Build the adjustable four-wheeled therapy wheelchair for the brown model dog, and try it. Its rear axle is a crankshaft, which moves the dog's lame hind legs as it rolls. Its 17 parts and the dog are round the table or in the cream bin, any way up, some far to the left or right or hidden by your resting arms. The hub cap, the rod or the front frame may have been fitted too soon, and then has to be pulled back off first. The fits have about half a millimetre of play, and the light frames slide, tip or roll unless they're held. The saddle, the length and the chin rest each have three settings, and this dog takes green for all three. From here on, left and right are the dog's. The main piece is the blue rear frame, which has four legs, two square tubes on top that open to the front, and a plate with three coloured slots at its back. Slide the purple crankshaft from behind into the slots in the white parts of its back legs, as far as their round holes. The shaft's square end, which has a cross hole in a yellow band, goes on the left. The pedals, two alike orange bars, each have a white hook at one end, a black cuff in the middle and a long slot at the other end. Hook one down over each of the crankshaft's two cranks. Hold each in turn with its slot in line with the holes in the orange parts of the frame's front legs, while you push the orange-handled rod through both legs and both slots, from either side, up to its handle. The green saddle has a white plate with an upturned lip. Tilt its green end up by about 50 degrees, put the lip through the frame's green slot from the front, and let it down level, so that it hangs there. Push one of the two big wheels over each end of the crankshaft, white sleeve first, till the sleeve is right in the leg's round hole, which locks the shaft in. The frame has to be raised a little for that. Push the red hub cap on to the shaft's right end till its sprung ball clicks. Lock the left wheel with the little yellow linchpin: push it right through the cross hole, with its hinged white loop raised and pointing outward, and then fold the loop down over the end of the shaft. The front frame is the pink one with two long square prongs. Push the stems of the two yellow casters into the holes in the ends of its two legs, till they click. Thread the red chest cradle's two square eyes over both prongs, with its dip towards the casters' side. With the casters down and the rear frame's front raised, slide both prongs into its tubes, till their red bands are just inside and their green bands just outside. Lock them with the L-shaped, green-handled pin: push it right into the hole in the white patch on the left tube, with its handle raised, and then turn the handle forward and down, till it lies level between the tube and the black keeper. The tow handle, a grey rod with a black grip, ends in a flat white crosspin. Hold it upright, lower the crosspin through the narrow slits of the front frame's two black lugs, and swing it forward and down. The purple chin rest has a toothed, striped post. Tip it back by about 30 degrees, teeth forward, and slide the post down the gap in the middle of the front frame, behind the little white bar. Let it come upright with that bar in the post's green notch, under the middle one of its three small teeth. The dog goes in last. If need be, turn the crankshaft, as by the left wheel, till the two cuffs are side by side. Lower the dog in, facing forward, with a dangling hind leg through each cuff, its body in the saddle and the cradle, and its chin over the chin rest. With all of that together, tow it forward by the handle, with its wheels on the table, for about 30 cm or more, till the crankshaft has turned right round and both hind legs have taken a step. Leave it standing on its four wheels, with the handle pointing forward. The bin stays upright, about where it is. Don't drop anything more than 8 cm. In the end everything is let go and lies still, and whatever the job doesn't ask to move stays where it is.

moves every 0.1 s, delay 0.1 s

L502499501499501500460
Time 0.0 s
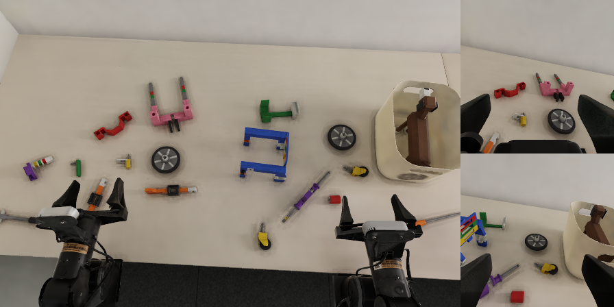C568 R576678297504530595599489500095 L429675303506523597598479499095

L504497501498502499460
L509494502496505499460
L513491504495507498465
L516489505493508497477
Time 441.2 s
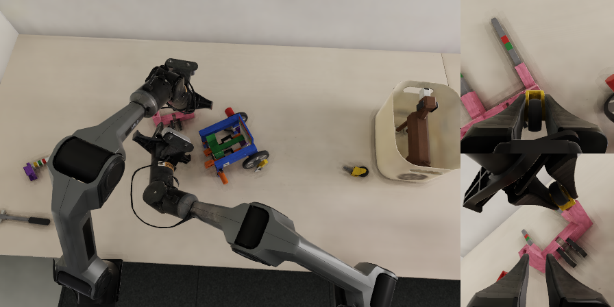C568 R454705355489533594573567486016 L471701367508594532598499478019

L496519492495500502490
L496519492495500502490
L496519492495500502490
L495520491495505502490
L495521491494510502490
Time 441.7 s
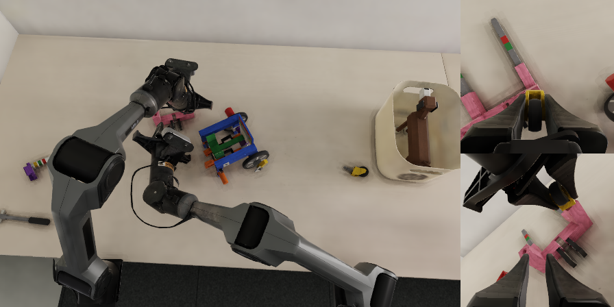C568 R454705355489533594573567486016 L471701367509594532597499477019

L494522491494514502490
L493523490494515503490
L494523489494507503490
L494523489494499503490
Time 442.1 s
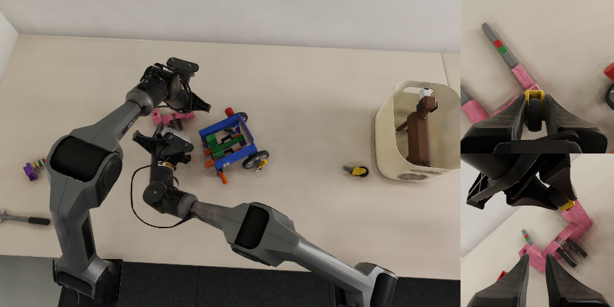C568 R454705355489533594573567486016 L470701367513594531593499463019

L494523489493492502490
L495523488493488502490
L494523488494488503490
L494523488494490503490
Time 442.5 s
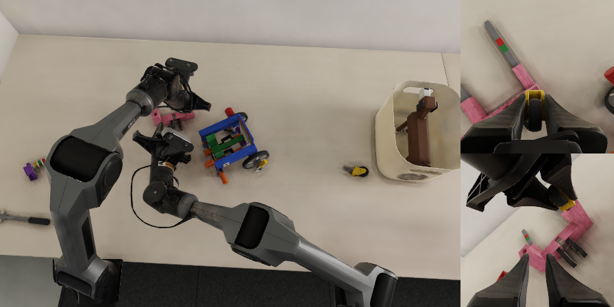C568 R454705355489533594573567486016 L471701367511594531596497473019

L494523489494494503490
L494523488493497503490
L494523488493499504490
L494523489494500504490
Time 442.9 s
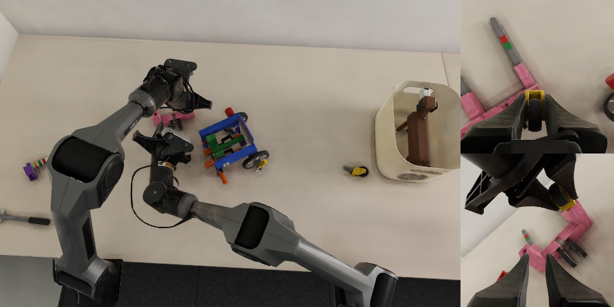C568 R454705355489533594573567486016 L471701367510594532597497478019

L494523489494500504490
L494523488493500504490
L494523488493499503490
L494523489493499503490
L494524487493495503490
L495525486492490503490
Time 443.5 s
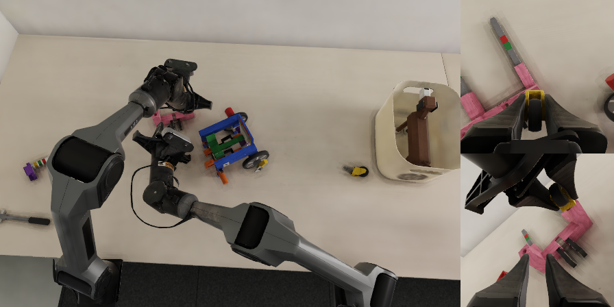C568 R454705355489533594573567486016 L471701367510594532598497479019

L495526485492486504490
L495527484491484504490
L494528484491491504490
L493529485491499504490
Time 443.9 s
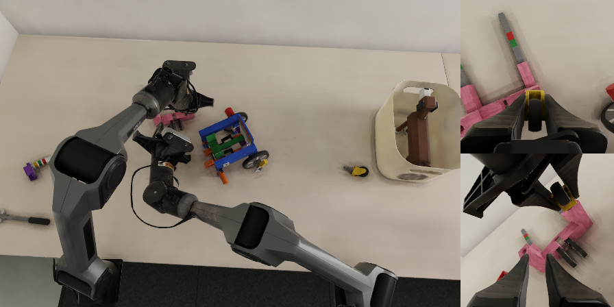C568 R454705355489533594573567486016 L471701366506594533600497492019

L492528485491507505490
L492528485491512505490
L493528484491511504490
L492528484491509504490
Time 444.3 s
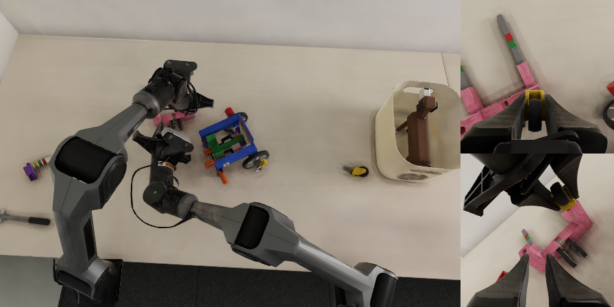C568 R454705355489533594573567486016 L471701367507594533598499483019

L493528485491505503490
L493527485491503503490
L493527485492501503490
L493527485492500503490
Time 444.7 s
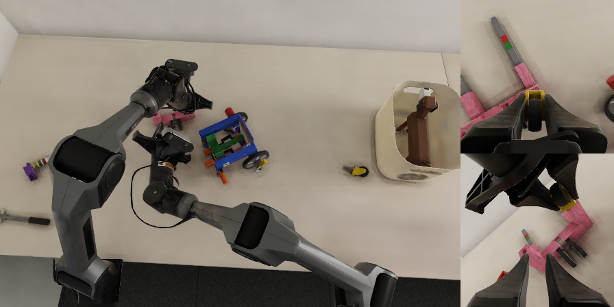C568 R454705355489533594573567486016 L471701367509594532598498478019

L493527485492500503490
L493527485492500503490
L493527485492500503490
L493527485491500504490
L492528484491505504490
L490530483490510505490
L488532481489514505490
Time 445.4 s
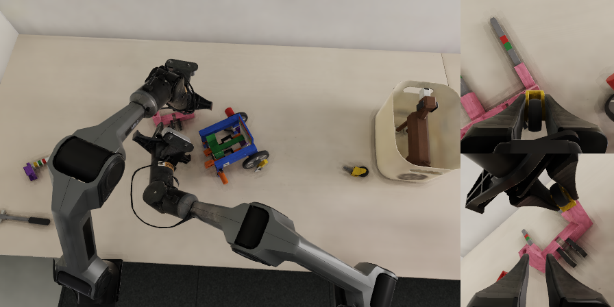C568 R454705355489533594573567486016 L471701367510594532597499474019

L487533481489515505490
L488534480488508505490
L488535478488500506490
L489534478488492505490
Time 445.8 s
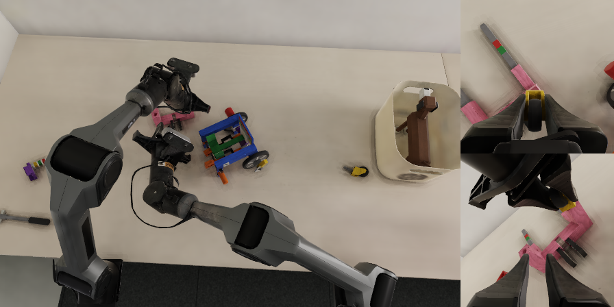C568 R454705355489533594573567486016 L470701367513594531593499464019

L490534478488487505490
L490534478488488505490
L490533478488490505490
L490533478488494506490
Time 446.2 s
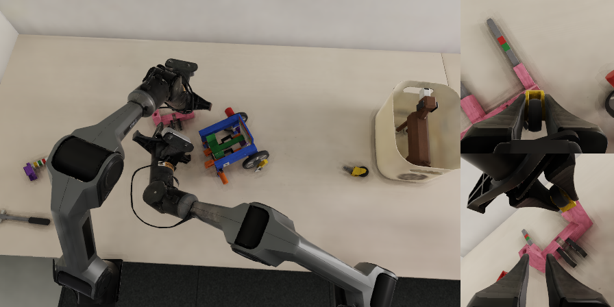C568 R454705355489533594573567486016 L471701367510594532597497476019

L490533479488497506490
L490534478488499506490
L489535478488499506490
L489534478488499506490
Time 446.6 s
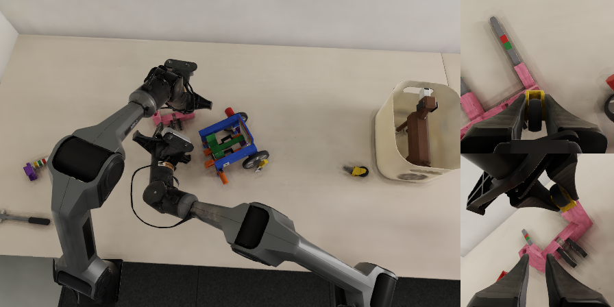C568 R454705355489533594573567486016 L471701367510594532598498478019

L490534478488500506490
L490533479488500506490
L490533479488500506490
L491528482490500505490
L492524484492500504490
L494519487494500503490
L495514490495500503490
L494515490495500503490
L494516489494500503490
L494516489494500503490
L494516489494500503490
L494516489494500503490
L494516488494500503490
L495516488494500503490
L495516488494500503490
L495512490495500503490
L495508492496500502490
L496504494497500502490
L496501496498500502490
L497499496499500502490
L497497497
L497498497
L497498497
L497498497
L496498497
L497498497
L497498497
L497498498
L498498498
L499498499
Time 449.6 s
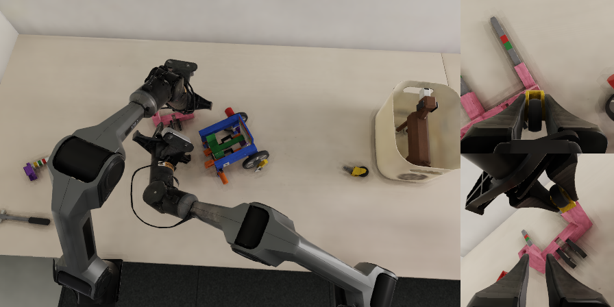C568 R454705355489533594573567486016 L471701366509594532597499478019

L499498499
hold
hold
hold
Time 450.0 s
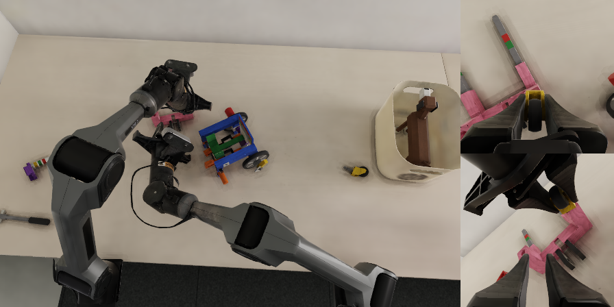C568 R454705355489533594573567486016 L470701366508595531598499478019

hold
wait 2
L501497501
L501496501
L501494501
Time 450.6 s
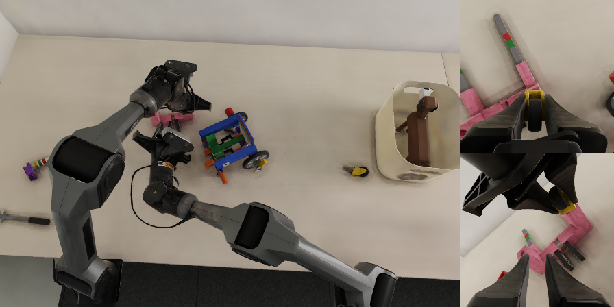C568 R454705355489533594573567486016 L470701365508595530598499478019

L501492502
L501493502
L502493504
L502493505503501498490
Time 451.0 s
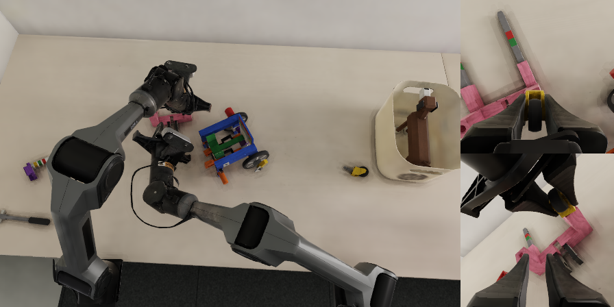C568 R454705355489533594573567486016 L470701365507596528598500478019

L503494505503501498490
L503494505503500498490
L502494505503500499490
L502495505503500499490
L502496505
L502496504
L501497502
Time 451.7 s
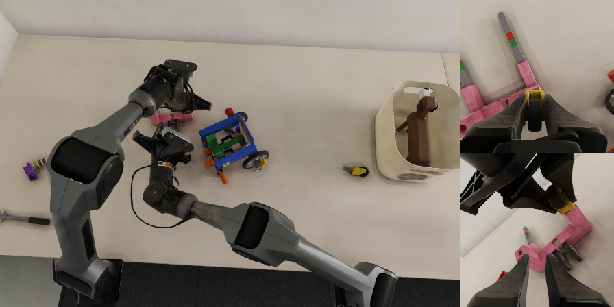C568 R454705355489533594573567486016 L470700365508595530597499478019

L501498501
hold
hold
hold
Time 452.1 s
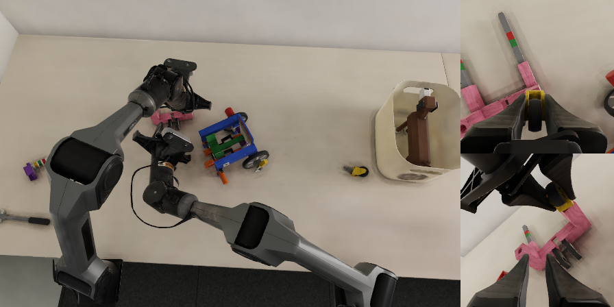C568 R454705355489533594573567486016 L470700366508595531597499478019

L500501500
L500503500
L500504500
L500506500
L499506499
L499506498
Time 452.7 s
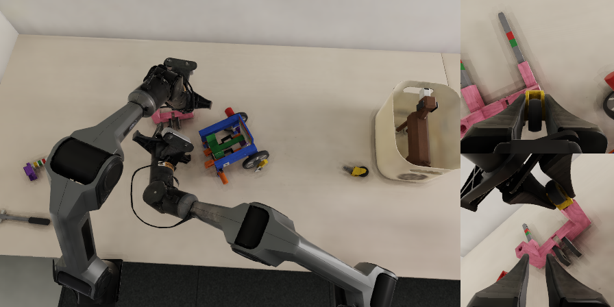C568 R454705355489533594573567486016 L470699366509594532597499478019

L499506497
L498507497
L498507497
L498506498
L499504499
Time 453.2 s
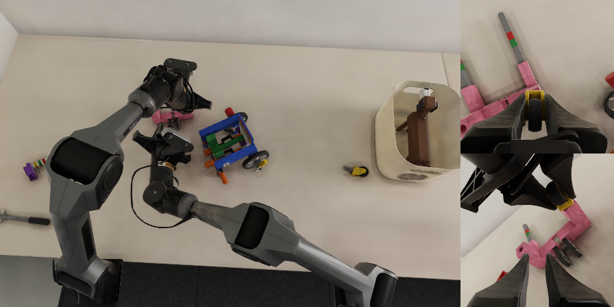C568 R454705355489533594573567486016 L470700366508594532597499478019

L499503499
L500503499
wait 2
L499501500499500500514
L499501500499500500512
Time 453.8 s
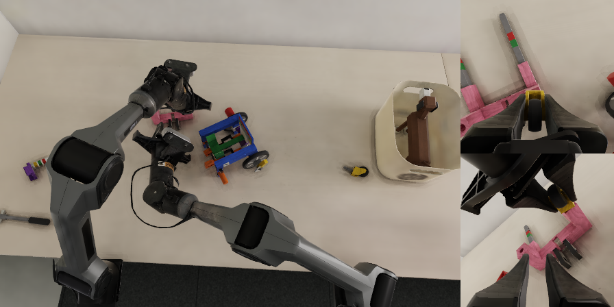C568 R454705355489533594573567486016 L470701366508595531597499478020

L500500500499500500510
hold
hold
hold
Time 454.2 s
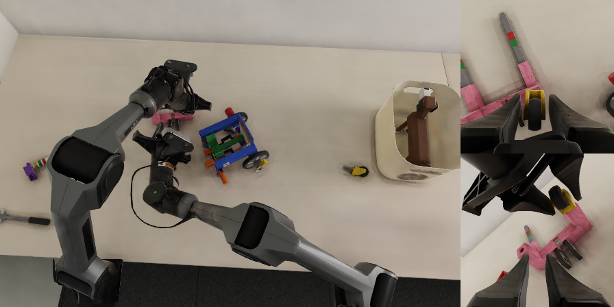C568 R454705355489533594573567486016 L470701366508595531598499478030

hold
hold
hold
hold
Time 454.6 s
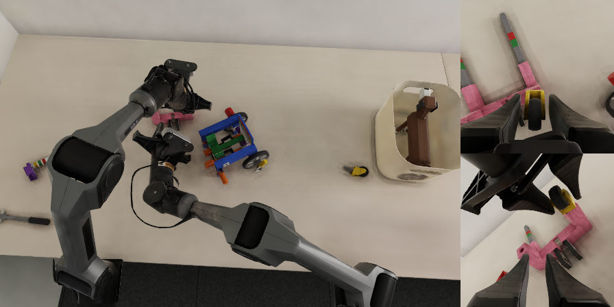C568 R454705355489533594573567486016 L470701366508595531598499478030

hold
L500497499
L500494498
L500488496
L499481494
L499469494502500499500
L499461495503500498500
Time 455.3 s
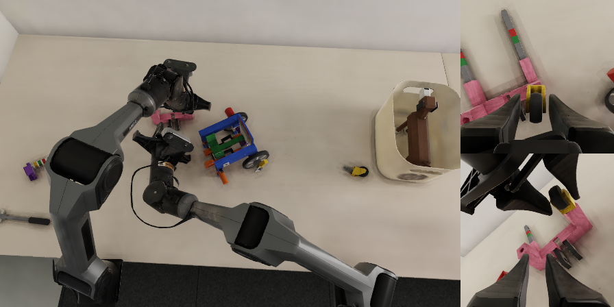C568 R454705355489533594573567486016 L469697364507595530598499478030

L486455497505498498500
L472453498506495497500
L454455497506491497500
L442460494505489498500
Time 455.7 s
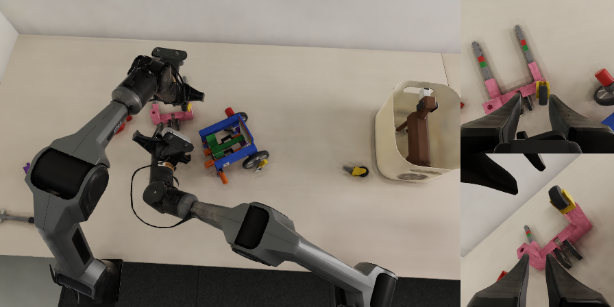C568 R454705355489533594573567486016 L463683365509593536598498483030

L436466488504488499500
L435469485504488499500
R500491503500499500534 L436470480504487499500
R500483506501498500534 L437471477505487499500
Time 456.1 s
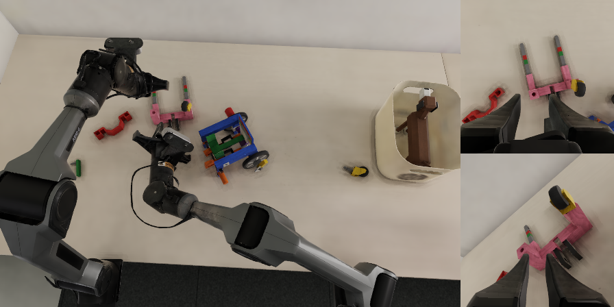C568 R454705355489533594573567486029 L441672362504591542600497497030

R501463512503495499521 L439473471505486499500
R503445519505493499500 L440475468505486499500
R507432524508491498500 L442477463505486500500
R510427525509491497500 L444478459505486500500
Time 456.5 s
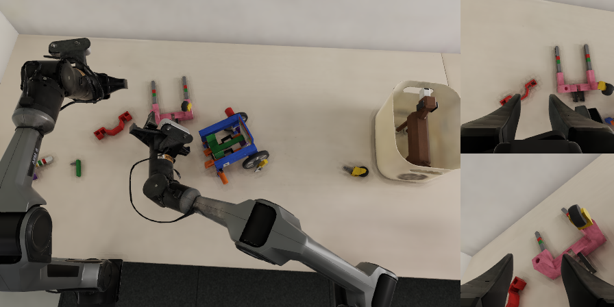C568 R454691359483529594574567493050 L421662353498588548599495513030

R515429527510489494500 L447480454505485501500
R518432528511488491500 L450481451506485501500
R527441534512484483500 L454484446506484502500
R534450540513480477500 L457486443506484502500
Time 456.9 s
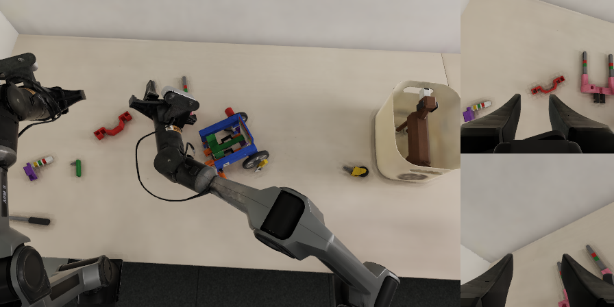C568 R459669369473520594579561510050 L403655338488584552595495531030

R545466539511477470500 L463488440506483503500
R552479535510476465500 L467490437506482503500
R558499523505477462500 L473494434506481504500
R562512515502478461500 L477497432505481504500
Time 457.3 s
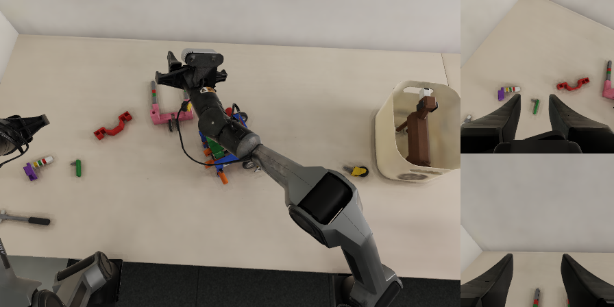C568 R476661382457524587589529536050 L391651318473579555587495550030

R564524504498480463500 L485510444503484503500
R565530497495481465500 L492521456501488501500
R565533489492484468500 L498526476499493499500
R565534485491485470500 L499524490499497499500
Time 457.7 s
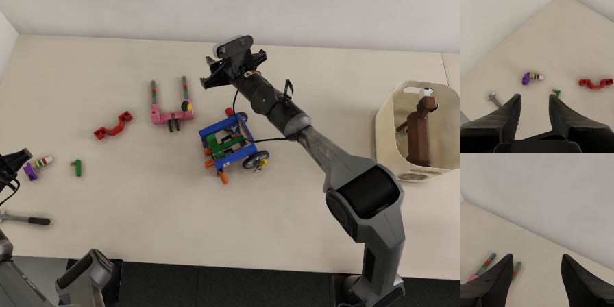C568 R499670382453546575584496555050 L387655302464579550578496563030

R565533480489488473500 L499514498
R565533477488489475500 L499507500
R565531472487490477500 L499502500
R565530469486491478500
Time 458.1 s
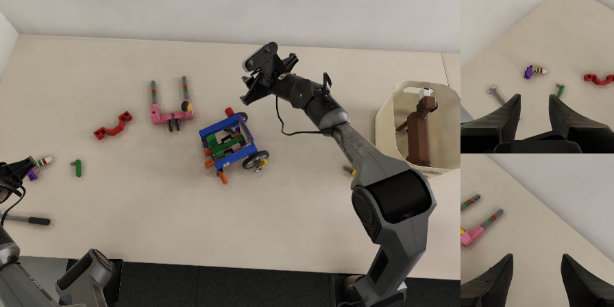C568 R521681375460568562572482567050 L387659302464579549578496563030

R564528466485492480500
R564527464485493481500
R563526460484494482500
R562525458483494483500
